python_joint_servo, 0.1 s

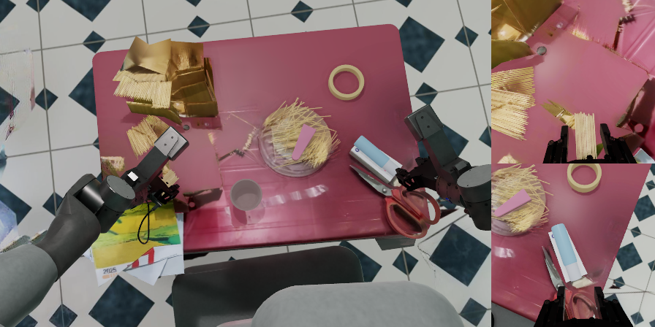R joints -25 40 -5 -111 25 52 6, 316 -286 125, 40 15 -90, 35 -94 0, 37. L joints -35 44 85 -75 -45 24 -7, 382 194 15, 27 -33 -90, -78 -63 0, 42. Camera 104 65 1286, 22 -3 -97, -14 -99 0
right.servo_j([-0.431, 0.695, -0.095, -1.932, 0.431, 0.911, 0.110])
right.gripper.move(0.037)
left.servo_j([-0.605, 0.770, 1.484, -1.314, -0.788, 0.413, -0.120])
left.gripper.move(0.042)

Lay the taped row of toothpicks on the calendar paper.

right.gripper.move(0.038)
left.servo_j([-0.605, 0.768, 1.485, -1.312, -0.788, 0.415, -0.120])
